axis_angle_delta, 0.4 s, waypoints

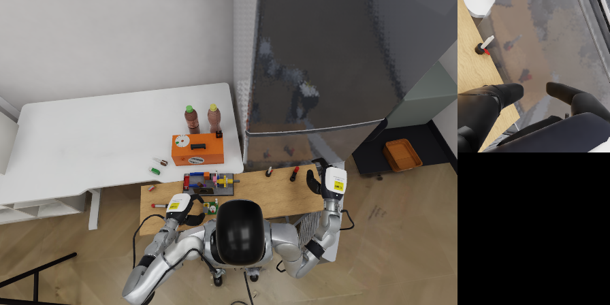R 283 -313 222, 77 39 -51, 64 -35 69, 29, tips -19 101 187, -19 143 196, -18 101 111, -38 101 107, -57 105 101. L 166 137 88, 13 -70 -70, 99 7 11, 40, tips 10 94 193, 12 150 197, 12 102 112, 31 108 109, 50 113 101. Camera -112 24 1120, 46 -1 -89, -3 -100 -1

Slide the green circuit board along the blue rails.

right position: 0.0 0.0 0.0; rotation: 0.94 0.32 -0.06 0.1; gripper: 3.5; thumb: 0.0 0.1 0.0; index: 0.0 -0.1 0.0; ring: 0.0 0.0 0.0
left position: -0.2 -1.0 -3.6; rotation: 0.63 0.59 -0.50 0.2; gripper: 4.8; thumb: 0.0 0.0 0.0; index: 0.0 0.0 0.0
